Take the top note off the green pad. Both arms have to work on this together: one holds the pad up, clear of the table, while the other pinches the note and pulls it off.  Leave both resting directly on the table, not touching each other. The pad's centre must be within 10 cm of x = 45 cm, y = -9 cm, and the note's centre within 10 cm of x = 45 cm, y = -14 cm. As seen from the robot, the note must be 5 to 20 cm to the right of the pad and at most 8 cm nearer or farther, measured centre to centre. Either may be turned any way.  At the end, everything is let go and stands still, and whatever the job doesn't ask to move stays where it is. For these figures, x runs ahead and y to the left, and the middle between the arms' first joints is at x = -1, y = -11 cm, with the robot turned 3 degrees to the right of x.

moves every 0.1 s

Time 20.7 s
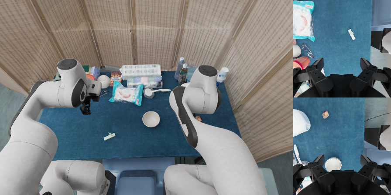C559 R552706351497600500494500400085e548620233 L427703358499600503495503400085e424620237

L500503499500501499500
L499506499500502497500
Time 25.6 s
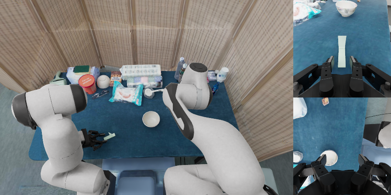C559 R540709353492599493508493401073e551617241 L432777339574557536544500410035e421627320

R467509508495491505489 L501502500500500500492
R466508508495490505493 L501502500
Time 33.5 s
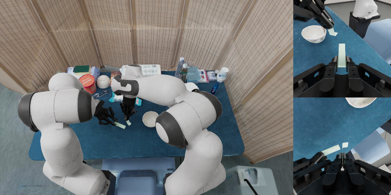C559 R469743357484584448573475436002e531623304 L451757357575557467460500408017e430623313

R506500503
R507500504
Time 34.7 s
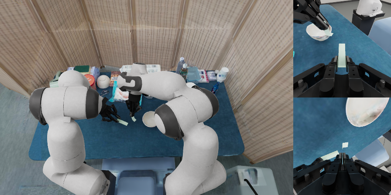C559 R476750367485584448574475437002e531628313 L454761365575558466459499409017e434628320

R509523523 L509515520
R509525522 L508518518
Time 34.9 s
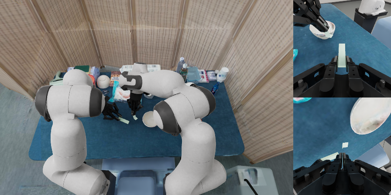C559 R478755372485584448574475438002e530631317 L456764369575558467459499409017e435631324

R509526520 L507519516
R505516512 L505511510
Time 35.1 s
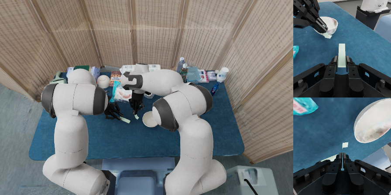C559 R480759375485584448574475438002e530634320 L457768371575558466459499409017e436634328

R502512508500499500498 L503508507
R501512506 L502509505
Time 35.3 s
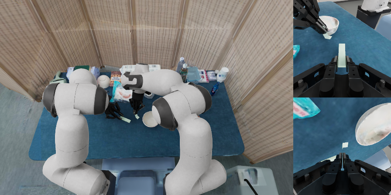C559 R480761376485584448575475439002e530636322 L457769373575557466459499409017e437636329

R503518507 L503514505
R502513505 L503510504
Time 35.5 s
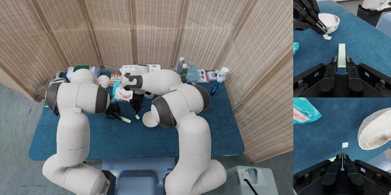C559 R481765377485584447575474439002e529638324 L458772374575557466459499409017e437638331

R501508504 L502507503
R500506503 L500506503
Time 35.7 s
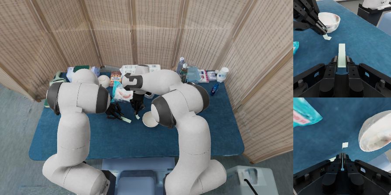C559 R481766378485584448575475439002e529638325 L458773374575557466459499409017e437639332

R500509502 L501509502
R500508502 L502506502
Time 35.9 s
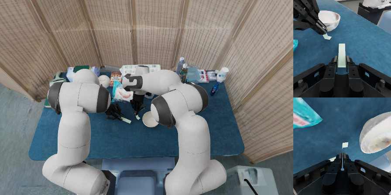C559 R481768378485584447575475439002e529639325 L458775374575557466459499409017e437640333

R500506503 L502505502
R500506503 L501505502
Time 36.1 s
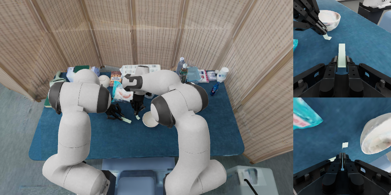C559 R481768378485584447575475439002e529640326 L458776374575557466459499409017e438640333

R500506502 L501505502
R500505502 L501504502
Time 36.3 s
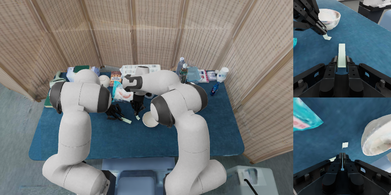C559 R481770378485584447575475439002e529640326 L458777374575557466459499409017e438641334

R500504502 L501503502
R500504502 L500504501
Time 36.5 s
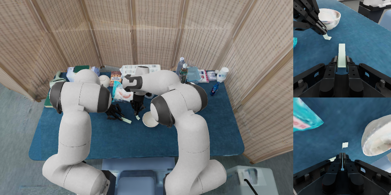C559 R481770378485584447575475439002e529640327 L458777375575557466459499409017e438641334

R500505501 L501504501
R500503501 L501502501
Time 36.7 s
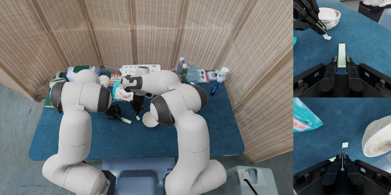C559 R481771378485584447575475439002e529641327 L458778374575557466459499409017e438642335

R500502501
R500501501
R500501501
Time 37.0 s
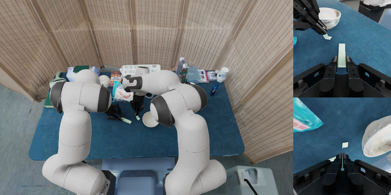C559 R481771378485584447575475439002e529641327 L458778375575557466459499409017e438642335

R500501501
hold
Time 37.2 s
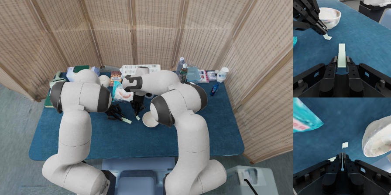C559 R481771378485584448575475439002e529641327 L458778375575557467460500409017e438642335

hold
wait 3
R500500500500500500522 L500500500500500500514
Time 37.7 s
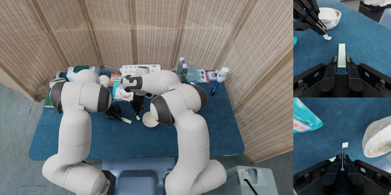C559 R481771379485584448575475439003e529641327 L458778375575557467460500408017e438642335

R500500500500500500522 L500500500500500500514
R500500500500500500520 L500500500500500500514
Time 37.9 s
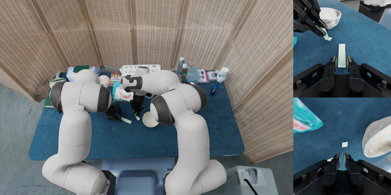C559 R481771379485584448575475439012e529641327 L458778375575557467460500408024e438642335

R500500500500500500512 L500500500500500500508
hold
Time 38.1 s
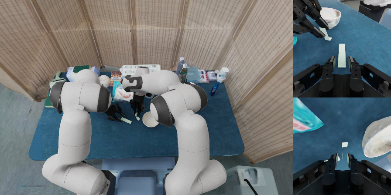C559 R481771379485584448575475439024e529641327 L458778375575557467460500408032e438642335

hold
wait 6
R500497502 L500495500
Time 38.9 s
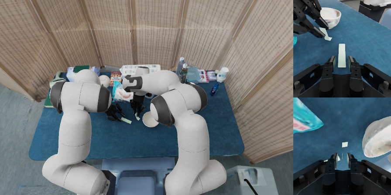C559 R481771379485584448575475439024e529641327 L458778375575557467460500408032e437642334

R501494504 L499491500
R503482509 L495478502
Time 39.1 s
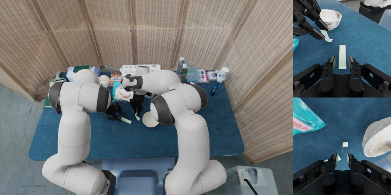C559 R481770379485584448575475439024e529641327 L459776375575557467460500408032e437641334

R505473513 L491469503
R505464514499500500526 L487461505500500500507
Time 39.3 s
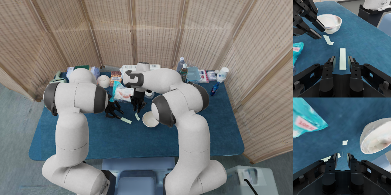C559 R482763383485584448575475439025e530639326 L456768376575557468460500408033e435636330

R504464512499500500526 L485461505500501500507
R503467508500500500540 L484465505499501500540
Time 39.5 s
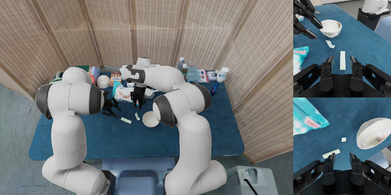C559 R483757385485584447575475439035e531638325 L454762377575557468460501408039e433633326

R503468507500500499540 L484468506499501500536
R502477503500500499540 L489479504499500500540
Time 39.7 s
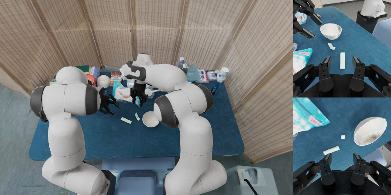C559 R483751387485584448575475439051e532636324 L451755379575557467460501409049e431630324

R501486502500500500533 L493487501499500501536
R501497499500500500525 L498497499499501501527
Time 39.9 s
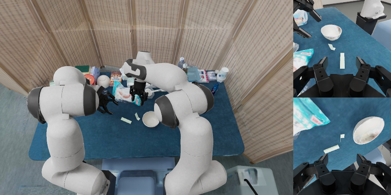C559 R483748388485584448575475439068e532636323 L449752379575557467460500408066e430629322

R501498498499500500517 L499499500500501500519
R500498498499500500509 L500500500500500500511
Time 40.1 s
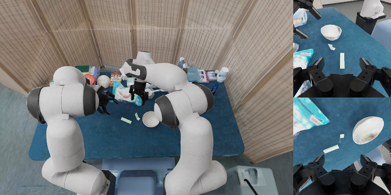C559 R484748387485584447575475439085e532636323 L449752379575557467460500409083e430629322

hold
hold
